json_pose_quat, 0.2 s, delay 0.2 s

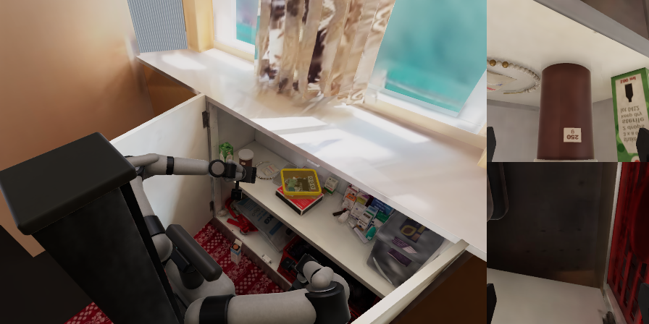R 319 -185 -109, 4 0 -100, 100 -1 4, 89. L 443 278 98, 55 39 -74, -58 81 0, 87. Camera -156 -319 934, 53 52 -67, 71 -71 1
{"right": {"position": [0.319, -0.185, -0.109], "rotation": [0.016, 0.710, 0.703, 0.015], "gripper": 0.089}, "left": {"position": [0.443, 0.278, 0.098], "rotation": [0.345, -0.285, 0.887, 0.112], "gripper": 0.087}}

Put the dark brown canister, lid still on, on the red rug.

{"left": {"position": [0.449, 0.283, 0.098], "rotation": [0.342, -0.286, 0.889, 0.110]}}
